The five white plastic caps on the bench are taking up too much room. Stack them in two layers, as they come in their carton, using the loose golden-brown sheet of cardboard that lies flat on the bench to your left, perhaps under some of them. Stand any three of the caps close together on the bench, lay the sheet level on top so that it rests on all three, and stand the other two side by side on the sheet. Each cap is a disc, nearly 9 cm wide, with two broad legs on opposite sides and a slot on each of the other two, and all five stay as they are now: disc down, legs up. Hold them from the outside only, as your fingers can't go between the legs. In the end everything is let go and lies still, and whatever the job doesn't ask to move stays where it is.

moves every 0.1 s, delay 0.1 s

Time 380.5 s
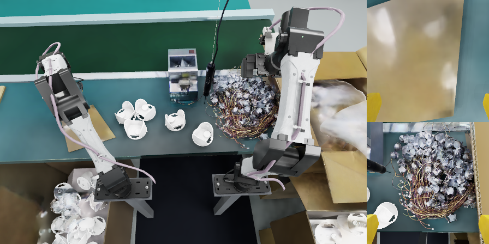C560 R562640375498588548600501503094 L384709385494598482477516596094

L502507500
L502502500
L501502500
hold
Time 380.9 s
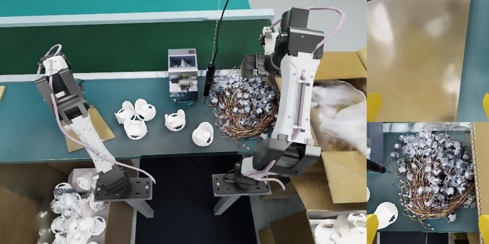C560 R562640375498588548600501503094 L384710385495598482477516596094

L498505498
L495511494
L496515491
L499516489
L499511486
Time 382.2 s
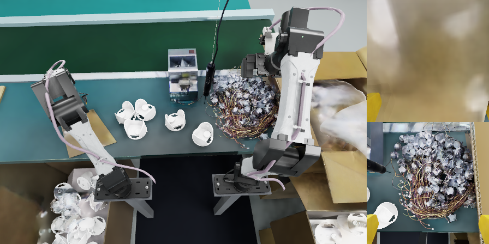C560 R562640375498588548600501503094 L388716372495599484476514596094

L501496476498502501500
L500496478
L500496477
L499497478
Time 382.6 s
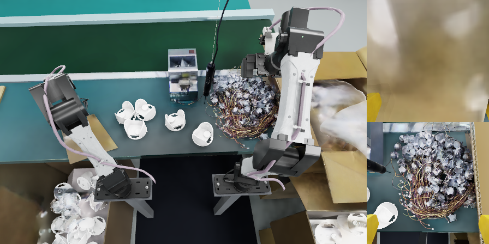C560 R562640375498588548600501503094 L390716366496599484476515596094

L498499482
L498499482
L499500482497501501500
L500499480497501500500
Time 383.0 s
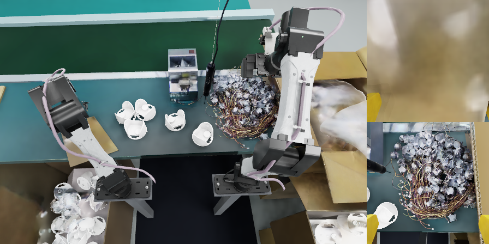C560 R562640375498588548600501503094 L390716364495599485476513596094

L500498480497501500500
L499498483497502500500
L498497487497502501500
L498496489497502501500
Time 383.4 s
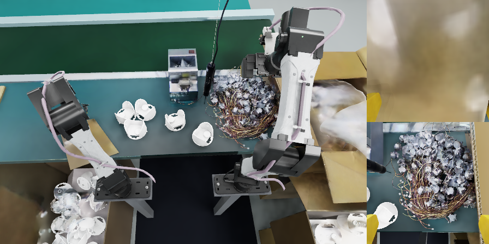C560 R562640375498588548600501503094 L391716362495599485476514596094

L498496490497501501500
L500500500500500500500
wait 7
L495483509505500502500
L491467518510501505500
L494458508518502506500
L497450496527504507500
L501457473532507507494
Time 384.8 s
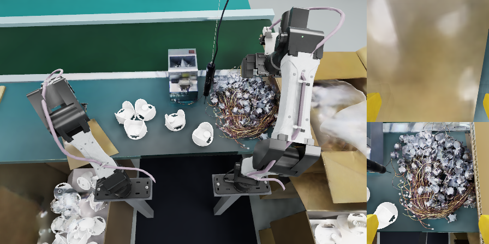C560 R562640375498588548600501503094 L390707360490600502476496597093

L504471458533510505494
L509484451531513504488
L511489451531516503488
L511490459531517504488
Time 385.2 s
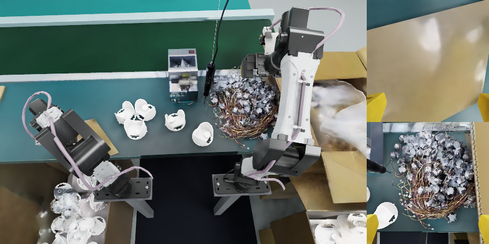C560 R562640375498588548600501503094 L392704340487594532477466591077

L510490467530519505488
L510493475529519505488
L510495477529519505490
L506493476528518507488
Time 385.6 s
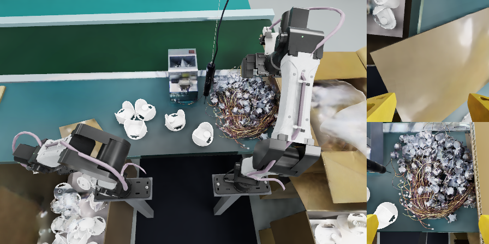C560 R562640375498588548600501503094 L395706326492583555480444581059

L498490475528518511492
L494490476528516515491
L487490474527514520494
L486495477526512522494
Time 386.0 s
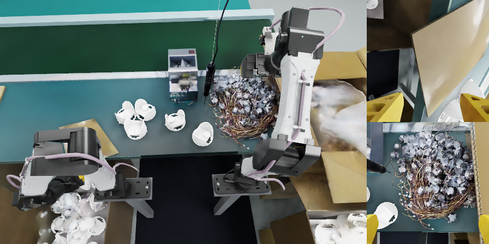C560 R562640375498588548600501503094 L399707316501563577480424562048

L486500481524510523500
L487504488522507522500
L488507492521504519500
L491508497520502516500
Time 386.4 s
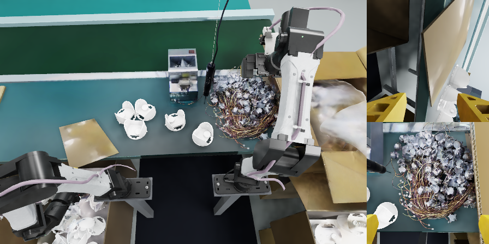C560 R562640375498588548600501503094 L399711313503541591488410541046

L493509500519500514500
L491509500518499513500
L489510499517498513500
L488509497513497513500
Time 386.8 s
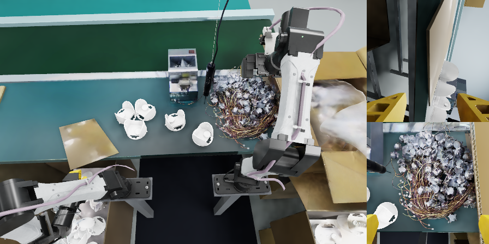C560 R562640375498588548600501503094 L400714314503522597489403522046

L488507497509496512500
L489502496504497511500
L490500496502497509500
L491499496500497507500
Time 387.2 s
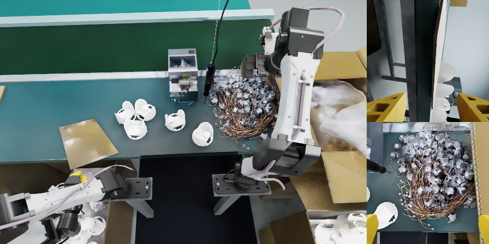C560 R562640375498588548600501503094 L399716315501514599496401514046

L492499496500497505500
L492499496500497504500
L492499496500497504500
L494499497500498503500
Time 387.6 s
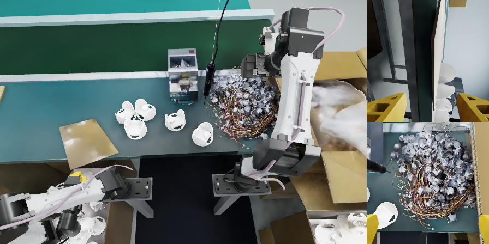C560 R562640375498588548600501503094 L398716314499514599498401514046

L496499499
L498499499
hold
hold
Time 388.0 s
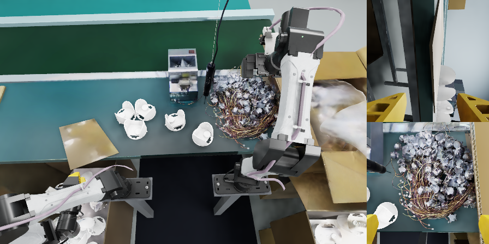C560 R562640375498588548600501503094 L397716314498514599500401514046

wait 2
L495501507501500500500
L491501514503500500500
L486502524504500500500
L485503531505500499500
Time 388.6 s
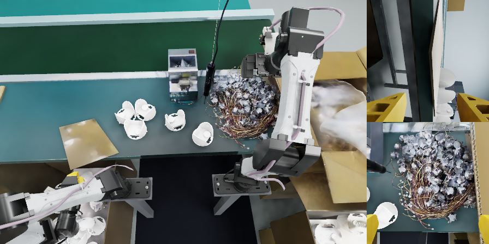C560 R562640375498588548600501503094 L395716318498512599500401512046

L487502533504499499500
L490501532502498500500
L494501528501497499500
L497498524501497497500
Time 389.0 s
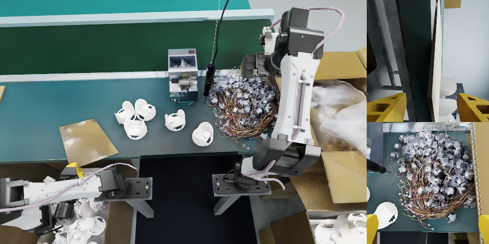C560 R562640375498588548600501503094 L392718326499510599504401510046

L498496515501498496491
L497494508501498498491
L497495504500499500483
L498496503500500501487
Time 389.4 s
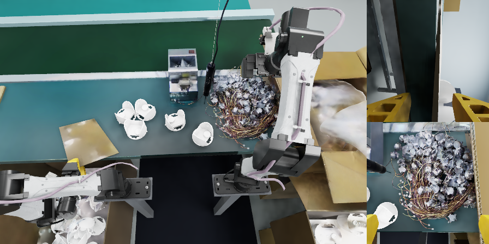C560 R562640375498588548600501503094 L391718329496509600499400509031

L500496503500501501494
L500496503
L500496503
L500497502
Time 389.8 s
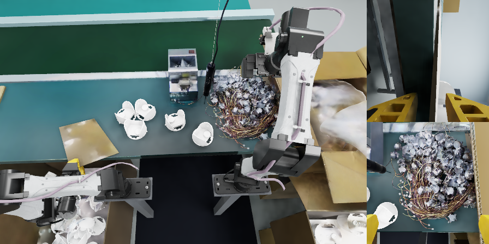C560 R562640375498588548600501503094 L391717330497509600501400509025

L501498501500500500491
L501500500500500499491
L500500500500500499486
L500500500500500500488
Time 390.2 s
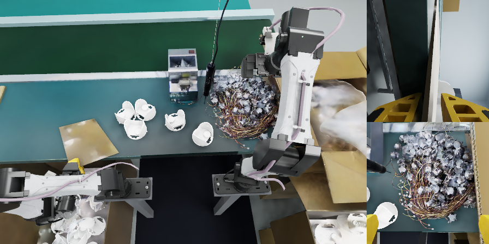C560 R562640375498588548600501503094 L391717330497509600499400509007

L500500500500500500492
hold
L501502500
L501502500
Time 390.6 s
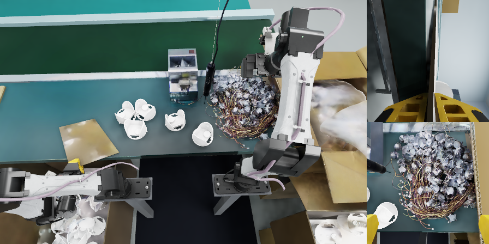C560 R562640375498588548600501503094 L391716330496508600499400508004

L500489500499501502497
L498477499498501503497
L499461499497501503497
L501453500497500501498
L503449500496500499498
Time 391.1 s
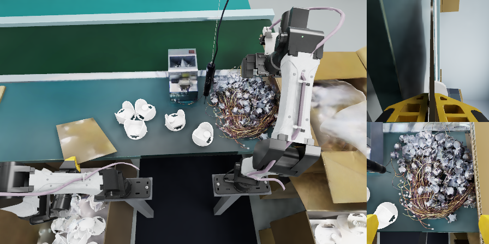C560 R562640375498588548600501503094 L390705330496511599505401511004

L503449500495500497498
L502445502494501497498
L501442503494502497498
L521461518495510496498
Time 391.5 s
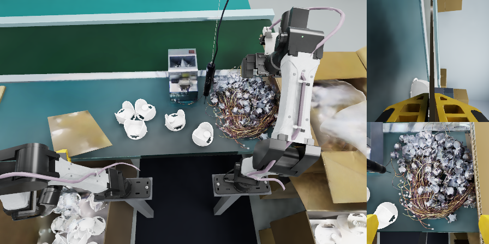C560 R562640375498588548600501503094 L392684331498518598507402518003

L537481532496518495498
L549500541498524493498
L552508543498526493498
L548511541499524495498
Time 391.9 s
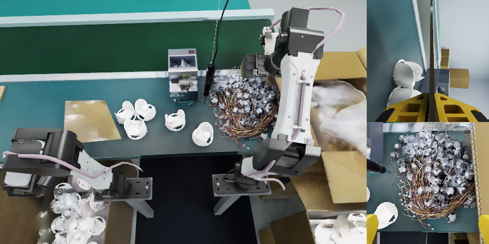C560 R562640375498588548600501503094 L405683343524521595512402519003

L546508540499523495498
L543505539500520493498
L542503539499519491498
L537510533498515486498
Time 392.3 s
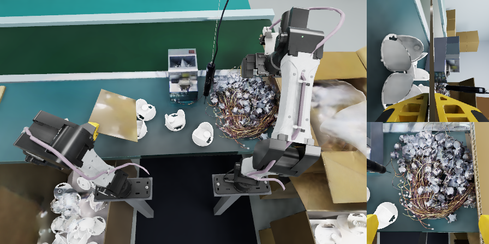C560 R562640375498588548600501503094 L421688357551525582525404513003

L533517528497512481498
L521521516497506480498
L513522508497503480498
L505516503500500485498
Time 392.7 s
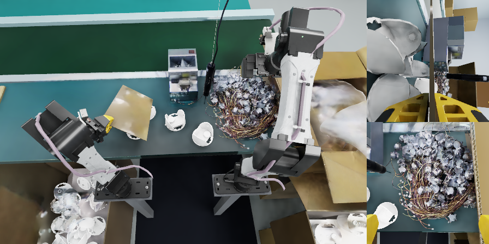C560 R562640375498588548600501503094 L429695364564520575515402514004

L501512503504499491498
L499504503506498496498
L498501503505499498498
L500500501503499497498
